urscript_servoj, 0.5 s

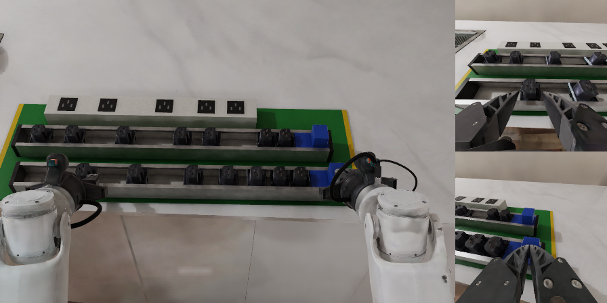R joints -82 -74 94 -99 8 48 14, 552 -256 89, 81 13 -57, 15 -99 0, 0. L joints 79 -77 -96 -98 -7 53 -8, 551 278 68, 79 -2 -62, -2 -100 1, 41. Camera -4 -1 884, 61 -2 -79, -2 -100 2
servoj([-1.4243, -1.2905, 1.6456, -1.7283, 0.1434, 0.8451, 0.2422]) # right
rq_move(255) # right
servoj([1.3787, -1.3453, -1.6753, -1.7088, -0.1265, 0.9262, -0.1370]) # left
rq_move(119) # left

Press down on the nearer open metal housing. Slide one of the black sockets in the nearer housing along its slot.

servoj([-1.4881, -1.2864, 1.6439, -1.7186, 0.1649, 0.7867, 0.2217]) # right
servoj([1.3250, -1.2950, -1.6827, -1.5861, -0.1355, 0.8625, -0.1822]) # left
rq_move(122) # left
